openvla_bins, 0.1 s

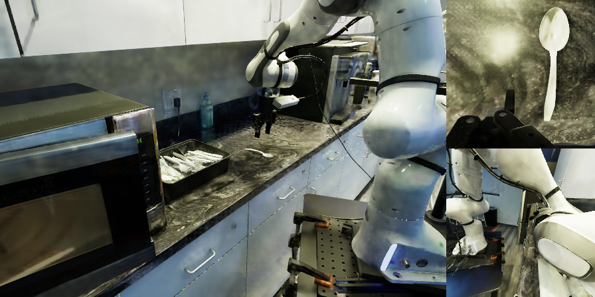R 167 -59 1166, -7 91 40, -68 25 -69, 71. Camera 509, -1 -91 -40

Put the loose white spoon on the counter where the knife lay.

128 128 128 128 128 128 234
